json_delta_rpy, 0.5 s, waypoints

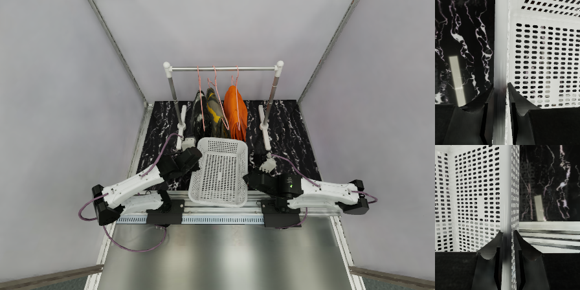R 106 -112 179, 68 35 -64, -11 -82 -57, 12. L 181 133 179, 66 -20 -73, -7 -98 21, 13. Camera -171 7 963, 50 2 -86, 1 -100 -2

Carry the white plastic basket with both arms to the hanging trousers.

{"right": {"position": {"x": 6.6, "y": -22.8, "z": -83.3}, "rotation": {"roll": -10.6, "pitch": -0.3, "yaw": 4.7}, "grip": 0.00}, "left": {"position": {"x": -9.9, "y": -12.6, "z": -61.8}, "rotation": {"roll": -0.3, "pitch": 1.7, "yaw": 3.3}, "grip": 0.00}}
